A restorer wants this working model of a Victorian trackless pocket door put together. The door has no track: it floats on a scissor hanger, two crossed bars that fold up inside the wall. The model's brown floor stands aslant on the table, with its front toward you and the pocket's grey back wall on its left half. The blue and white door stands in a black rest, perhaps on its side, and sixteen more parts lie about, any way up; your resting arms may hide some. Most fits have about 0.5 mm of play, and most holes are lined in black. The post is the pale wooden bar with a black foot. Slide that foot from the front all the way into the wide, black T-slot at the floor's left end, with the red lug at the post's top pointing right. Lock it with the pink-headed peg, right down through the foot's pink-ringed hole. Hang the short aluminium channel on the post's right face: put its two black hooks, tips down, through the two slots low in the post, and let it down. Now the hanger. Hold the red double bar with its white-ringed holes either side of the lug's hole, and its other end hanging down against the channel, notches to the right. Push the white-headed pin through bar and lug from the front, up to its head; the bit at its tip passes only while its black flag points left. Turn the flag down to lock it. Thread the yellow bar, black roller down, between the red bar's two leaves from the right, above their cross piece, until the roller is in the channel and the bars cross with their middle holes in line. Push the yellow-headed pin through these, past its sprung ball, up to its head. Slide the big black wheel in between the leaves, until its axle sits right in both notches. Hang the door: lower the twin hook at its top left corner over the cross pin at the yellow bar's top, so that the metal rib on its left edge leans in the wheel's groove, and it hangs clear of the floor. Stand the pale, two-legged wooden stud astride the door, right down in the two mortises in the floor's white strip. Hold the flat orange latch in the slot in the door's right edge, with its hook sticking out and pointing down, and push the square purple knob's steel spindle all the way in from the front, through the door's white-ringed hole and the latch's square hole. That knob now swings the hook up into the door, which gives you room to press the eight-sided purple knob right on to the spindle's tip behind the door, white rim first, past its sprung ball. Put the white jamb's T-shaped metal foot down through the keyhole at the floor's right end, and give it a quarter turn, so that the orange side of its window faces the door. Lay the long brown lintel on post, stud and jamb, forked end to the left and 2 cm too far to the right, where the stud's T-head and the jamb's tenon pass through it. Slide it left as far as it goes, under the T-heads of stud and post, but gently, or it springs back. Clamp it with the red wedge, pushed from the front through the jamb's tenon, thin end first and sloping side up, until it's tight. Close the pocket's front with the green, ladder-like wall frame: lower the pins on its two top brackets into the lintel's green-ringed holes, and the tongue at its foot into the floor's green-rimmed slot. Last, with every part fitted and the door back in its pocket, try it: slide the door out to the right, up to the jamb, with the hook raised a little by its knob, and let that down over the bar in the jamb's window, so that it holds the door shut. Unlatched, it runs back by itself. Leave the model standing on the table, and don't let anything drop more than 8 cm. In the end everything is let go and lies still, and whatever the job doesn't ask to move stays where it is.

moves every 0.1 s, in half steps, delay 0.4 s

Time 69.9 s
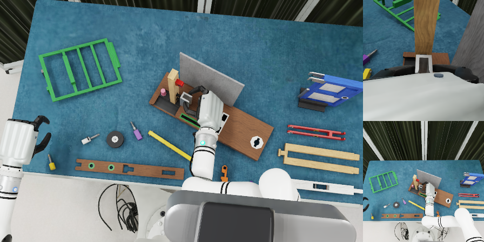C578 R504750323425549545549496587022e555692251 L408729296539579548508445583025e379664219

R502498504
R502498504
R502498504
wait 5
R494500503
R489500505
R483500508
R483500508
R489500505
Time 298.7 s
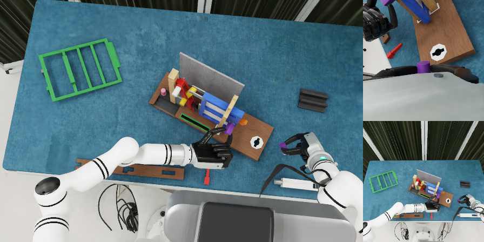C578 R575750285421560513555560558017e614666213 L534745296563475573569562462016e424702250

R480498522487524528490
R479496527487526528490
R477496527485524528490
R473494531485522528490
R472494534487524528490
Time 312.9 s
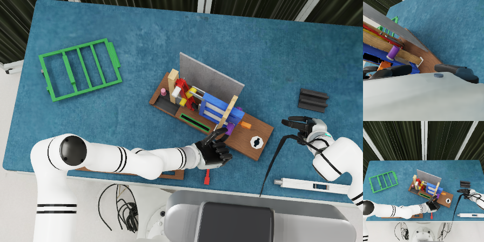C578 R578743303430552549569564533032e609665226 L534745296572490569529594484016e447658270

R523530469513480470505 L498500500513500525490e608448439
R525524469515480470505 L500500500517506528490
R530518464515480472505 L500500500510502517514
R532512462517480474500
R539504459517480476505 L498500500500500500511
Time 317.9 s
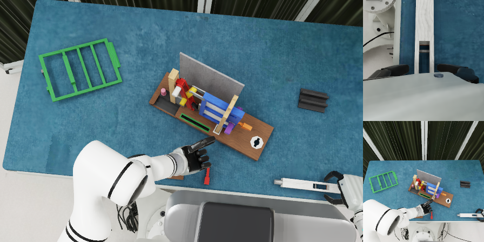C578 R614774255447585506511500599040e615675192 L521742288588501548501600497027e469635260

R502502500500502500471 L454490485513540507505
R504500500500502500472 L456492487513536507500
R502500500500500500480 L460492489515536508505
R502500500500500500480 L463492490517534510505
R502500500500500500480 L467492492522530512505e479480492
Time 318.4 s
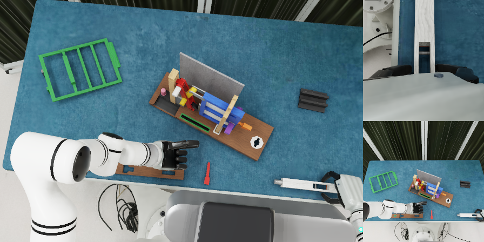C578 R613776255447585506511500599027e615677191 L509739284598503517497600501030e451632265

L469494492522528512500e471478491
L471496493524524513505
L473496493526524513505
R502486500 L477496495526520513506
R500470500 L475496497528518513505
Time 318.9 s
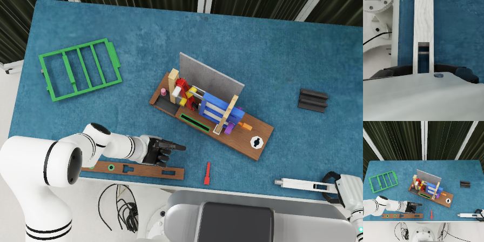C578 R613776255447585507512499599027e615676191 L500738281599512489490598519033e447628263

R504460500 L473498495530518513506
R506458501 L469498496529516511505
R506474499 L461500493531516506507
R506490499 L454502487532520502506
R504498500 L442506485532520494507
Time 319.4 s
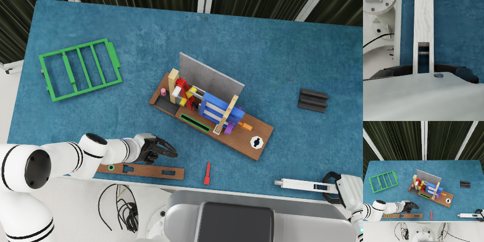C578 R612771255447585506511500599027e615673191 L493737278592528473486588545038e433626261

L434510484531520490506
L427520482529518493506
L430526484530518496500
L454518487520512498500
L459520491521510504500
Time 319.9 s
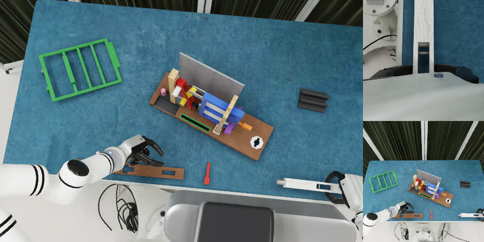C578 R613768255447585506511500599027e616669191 L482739274587536465497573568044e405638254

L453528491527514509500
L445536494530512515500
L449534498530510519500
L460532501529510521500
L464532500529508523500
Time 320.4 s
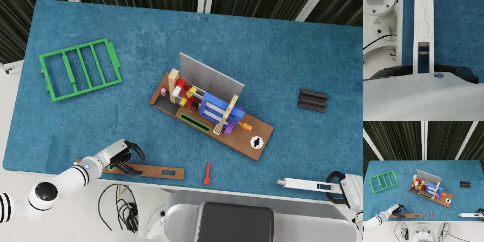C578 R613768255448585506511500599027e616669191 L468745271581546462507556583045e387651238

L466532500527508525500
L468532502525508525500
L472530503523506527500
L472532503523506527500
L476532503523504527500
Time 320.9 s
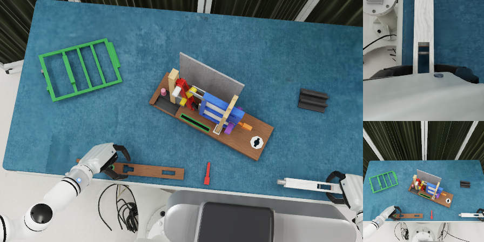C578 R613768255447585506512500599027e616669191 L457754270566569470507534594045e382662228

L474534503524504529500
L486518502514502516500
L486516502512502515500
L482520504514502518500
L486522500512502517500
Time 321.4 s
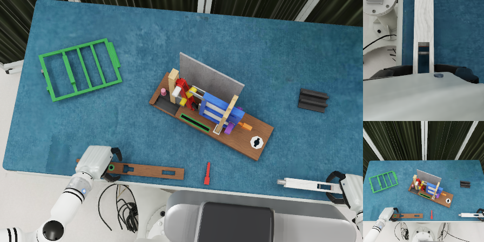C578 R613768255447585506512500599027e616669191 L450762271543589483508515599045e382673225

L492510501507500509500
L492508503507500507500
L488510503507502511500
L488512499507502511500
L490512501509500511500
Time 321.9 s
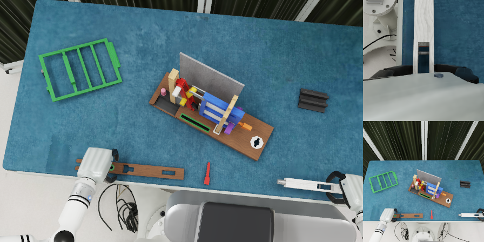C578 R613768255447585506512500599027e616669191 L448766271532594491509507599045e384681223

L490512501509500511500
L492508501507500507500
L494504501
L496502500
hold
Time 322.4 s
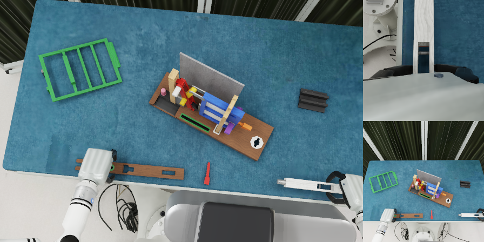C578 R613768255447585506512500599027e616669191 L445769272523597497510500600045e386685221

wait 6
R491480513505490491490
R483462528510478483490
R476448539516472480490
R474450537518470478490
R472452534516472478490
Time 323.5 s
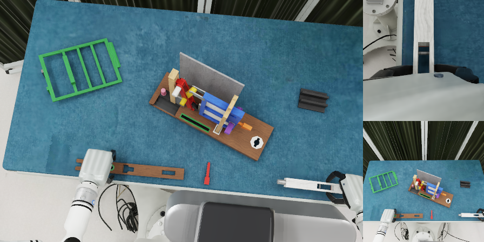C578 R613767255449586506509499600027e616668191 L445770272521598499510499600046e386687220

R472452536516472480490
R468450538518472480490
R466450536520474478490
R456448537522476479490
R452446538521478477490
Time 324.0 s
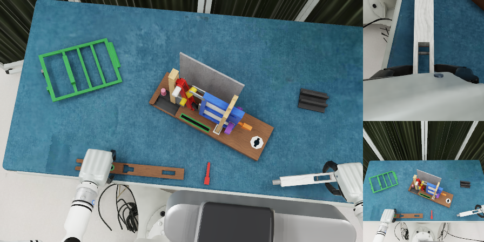C578 R607755264465593507483486598027e617662193 L445770272521598499510499600046e386687220

R446448537521482475490
R444452535521486475490
R445462531521490475490
R449466526521492473490
R450472522519492474490
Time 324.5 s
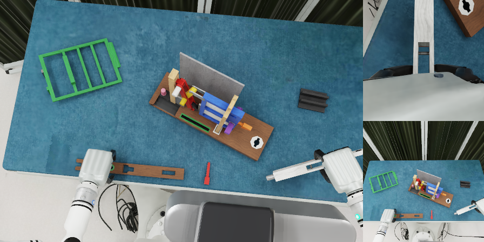C578 R596743274484597520460475588027e617657194 L445770272521598499510499600046e386687220

R450476522517492474490
R454480522517492472490
R456480521517490474490
R456482519515490474490
R458484519515490472490
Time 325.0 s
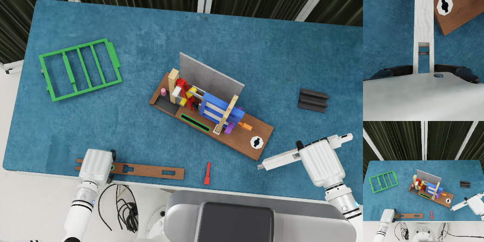C578 R584734280508592537445473579027e617657193 L445770272521598499510499600046e386687220

R456486519515488472490
R458488519515486472490
R458492519515484472490
R460494519515484472490
R473496511508490483490
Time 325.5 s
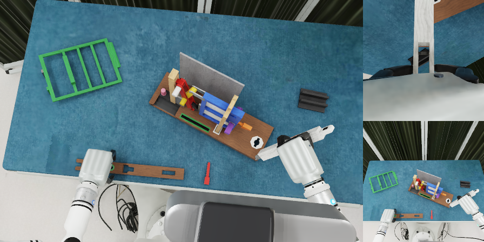C578 R574730286530579553430481568027e617663193 L445770272521598499510499600046e386687220

R477498509506490485490
R475500509508488481490
R473502509508488483490
R479504509506490485490
R483504506505492487490
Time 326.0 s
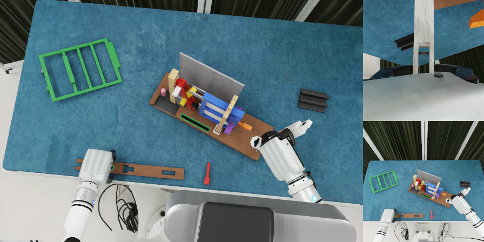C578 R568728289539568563421489560027e617666196 L445770272521598499510499600046e386687220

R482506504505492489490
R482506504505492489490
R482506504505492487490
R486504504503494492490
R492502503
